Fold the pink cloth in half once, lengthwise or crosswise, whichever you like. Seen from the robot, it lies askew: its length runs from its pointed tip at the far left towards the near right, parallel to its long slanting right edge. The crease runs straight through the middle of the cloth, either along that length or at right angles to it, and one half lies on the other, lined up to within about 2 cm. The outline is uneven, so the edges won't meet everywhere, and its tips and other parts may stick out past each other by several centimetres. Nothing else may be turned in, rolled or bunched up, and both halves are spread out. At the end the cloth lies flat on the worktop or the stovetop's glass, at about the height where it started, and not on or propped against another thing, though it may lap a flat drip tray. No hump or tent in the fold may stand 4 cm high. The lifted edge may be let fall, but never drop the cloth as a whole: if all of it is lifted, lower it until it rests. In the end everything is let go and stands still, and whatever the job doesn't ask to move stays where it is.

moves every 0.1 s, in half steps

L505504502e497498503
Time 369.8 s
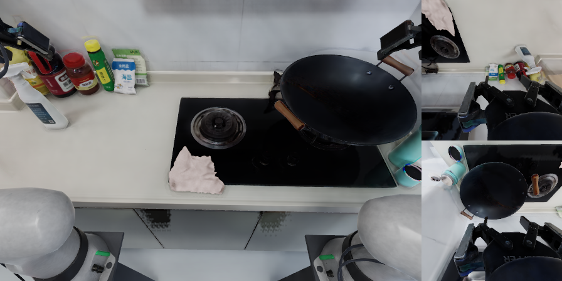C553 R604576363500587548400499501088e591534213 L398577367500587549400500501088e412534217

L517516508497498497500e489490511
L536536517493496494500e479478522
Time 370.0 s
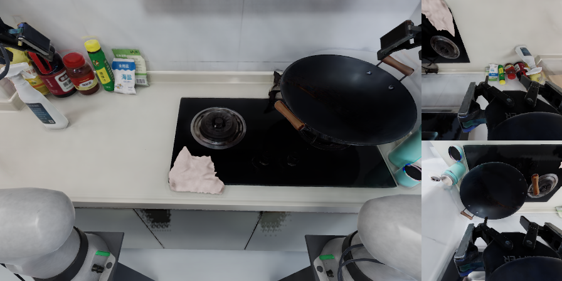C553 R604576363500587548400499501088e591534213 L398578367501588548400500501088e412534217

L562558528489494489500e465462539
L590582538485492485500e453446557
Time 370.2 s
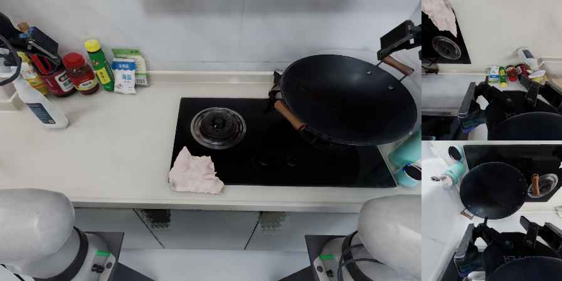C553 R604576363500587548400499501088e591534213 L402582368502589546400503499088e410532219

L613604541481490482500e444434578
L632622535477488482500e444424598
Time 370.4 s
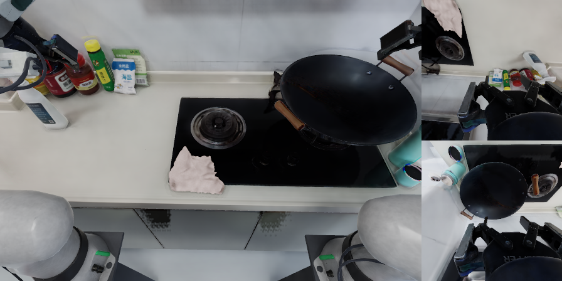C553 R604576363500587548400499501088e591534213 L410589370505591541400507496088e406529223

L647638522473486483500e448420613
L657650505470484485500e457422629
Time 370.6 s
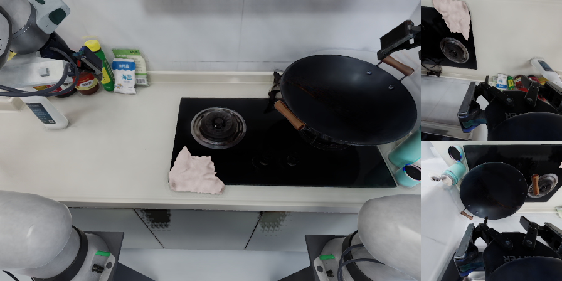C553 R604576363500587548400499501088e591534213 L421600371507593535401510492088e402523230

L661658485468482487500e470424639
L661664464468480492500e484430646
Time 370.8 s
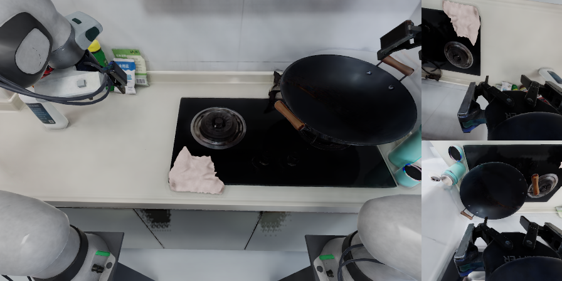C553 R604576363500587548400499501088e591534213 L432612369509596528402513487088e399518239

L654666443469480494500e502438647
L641664422471480497500e516448645
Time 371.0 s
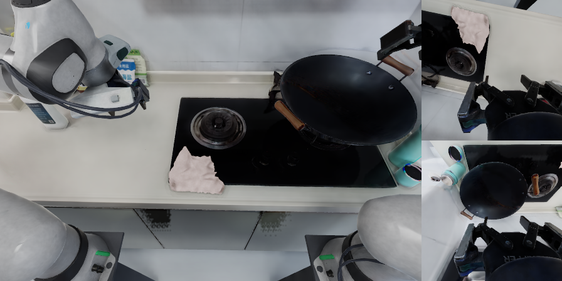C553 R604576363500587548400499501088e591534213 L444624364509598521403512481088e399514249

L626658407472480501500e531458639
L607650395473480503500e544468629
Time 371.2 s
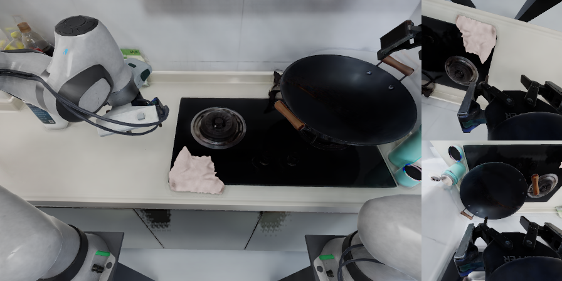C553 R604576363500587548400499501088e591534213 L453636356507599514404510476088e401511259

L588636391476482506500e555476618
L569622392479482507500e559484603
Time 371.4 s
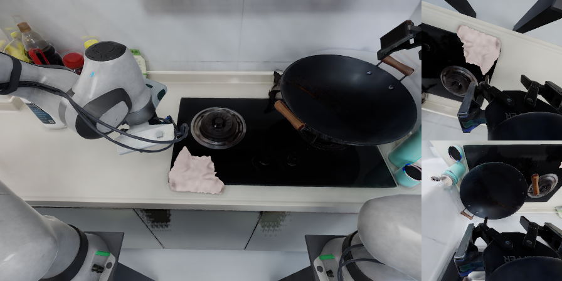C553 R604576363500587548400499501088e591534213 L459646348505600508404507471088e404509267

L553606399483484507500e559490586
L538586412488486507500e554496570
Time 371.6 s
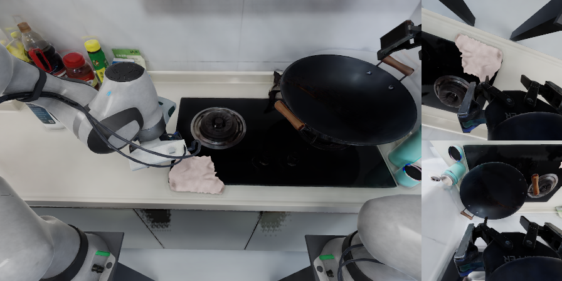C553 R604576363500587548400499501088e591534213 L463654340502600503405503468088e408508273

L527566430492488506500e544498553
L516544452494490502500e532500534
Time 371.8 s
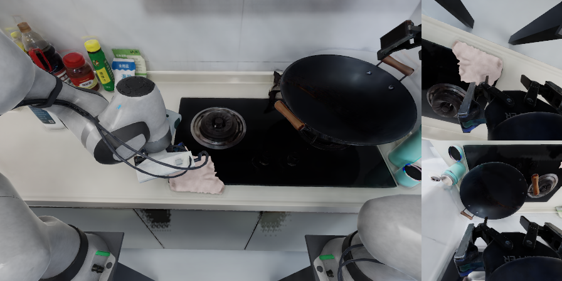C553 R604576363500587548400499501088e591534213 L465659335500600501406500465088e411508277

L511524474498494501500e519500518
L506510489
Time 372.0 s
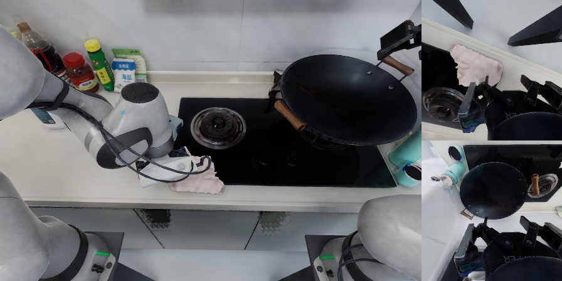C553 R604576363500587548400499501088e591534213 L465661333499600500407499464088e413508279

L505504496
L505500496
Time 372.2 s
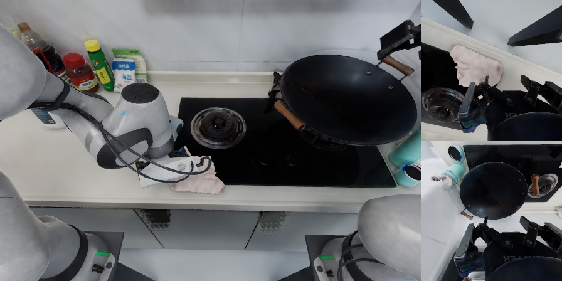C553 R604576363500587548400499501088e591534213 L465661333499600500407499464088e413508279

L505500496
L505500496
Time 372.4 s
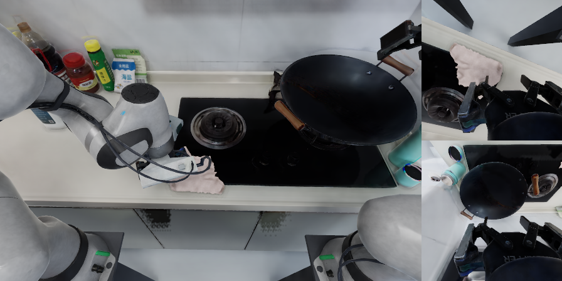C553 R604576363500587548400499501088e591534213 L465661333499600500407499464088e413508279

L505502496
L504502494
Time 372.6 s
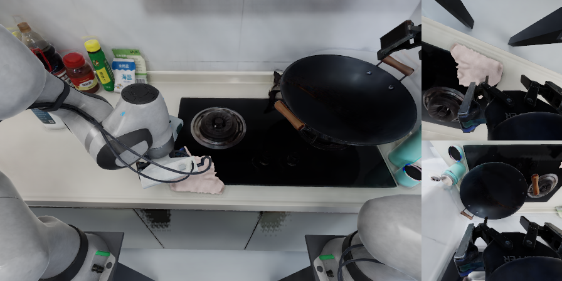C553 R604576363500587548400499501088e591534213 L466661333500600500407500463088e413508279

L502502495
hold
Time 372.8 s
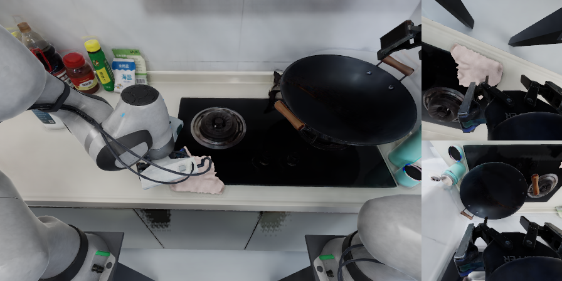C553 R604576363500587548400499501088e591534213 L466661332500600500407500463088e413508279

hold
hold
hold
